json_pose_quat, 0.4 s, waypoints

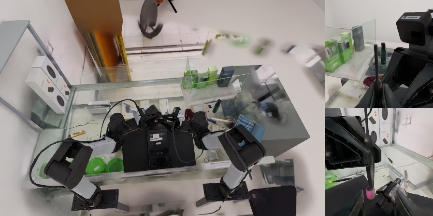R 321 -26 160, 37 93 -3, 93 -37 -3, 33. L 325 11 196, 37 -93 -1, -93 -37 0, 9. Camera -103 -3 937, 53 -3 -85, -6 -100 0
{"right": {"position": [0.321, -0.026, 0.160], "rotation": [0.397, -0.602, -0.394, -0.570], "gripper": 0.033}, "left": {"position": [0.325, 0.011, 0.196], "rotation": [0.394, 0.590, -0.396, 0.583], "gripper": 0.009}}

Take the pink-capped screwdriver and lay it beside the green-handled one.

{"right": {"position": [0.301, -0.084, 0.160], "rotation": [0.361, -0.669, -0.367, -0.536], "gripper": 0.034}, "left": {"position": [0.334, 0.078, 0.180], "rotation": [0.314, 0.629, -0.429, 0.567], "gripper": 0.000}}
